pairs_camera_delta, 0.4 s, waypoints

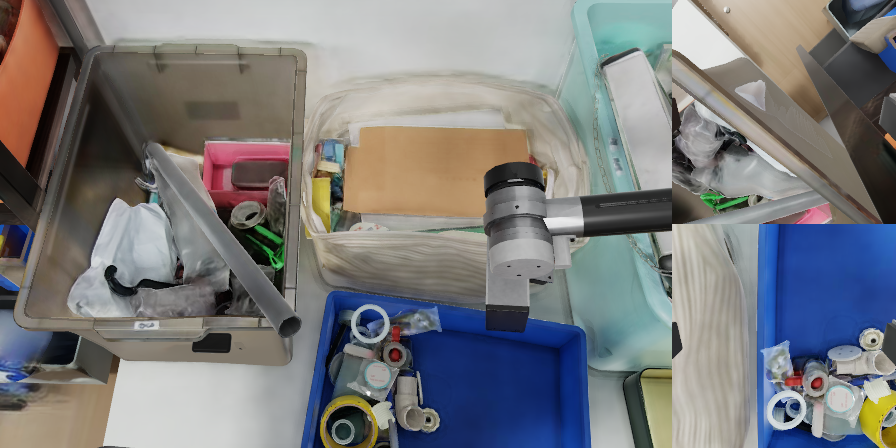R 223 90 760, 22 43 87, -13 90 -41, 82. L -459 20 691, -1 49 87, -70 -62 35, 82. Camera 998, 0 -47 -88

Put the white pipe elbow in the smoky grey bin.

R: position x=-76 y=+124 z=+80 rotation rx=+1.3 ry=-1.5 rz=-6.9 | L: position x=+0 y=+0 z=+0
